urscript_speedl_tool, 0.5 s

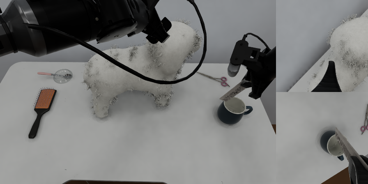R 306 438 372, -5 95 31, 44 -26 86, 3. L 25 252 415, 31 60 74, 68 41 -61, 70. Camera 708, -1 79 62, 100 1 0

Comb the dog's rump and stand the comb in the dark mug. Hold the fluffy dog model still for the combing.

speedl(in_tool([-0.038, 0.037, 0.000, -0.01, -0.10, 0.04]), a=5) # right
rq_move(255) # right
speedl(in_tool([-0.002, 0.001, 0.001, 0.00, 0.00, 0.00]), a=5) # left
rq_move(75) # left
